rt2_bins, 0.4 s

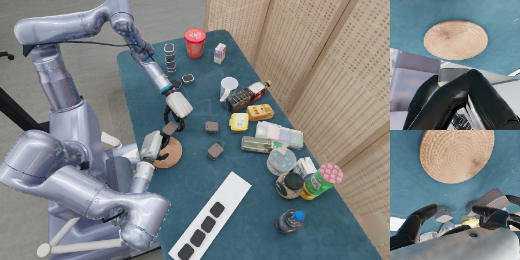R 278 -70 118, 54 18 -82, 11 95 28, 51, tips 8 91 124, -2 133 145, -13 80 91, -31 83 85, -46 81 73. L 329 14 110, -57 -37 -73, 54 -84 1, 46, tips 13 92 121, 31 131 139, 33 73 86, 42 80 64, 58 79 56. Camera 252 -503 907, 17 50 -85, 95 -32 0

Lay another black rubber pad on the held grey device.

0 139 101 126 157 146 83 111 128 128 128 128 128 128 128 128 128 128 128 128 128 128 128 136 126 127 128 128 167 192 128 128 128 128 128 128 128 128 128 128 128 128 128 128 128
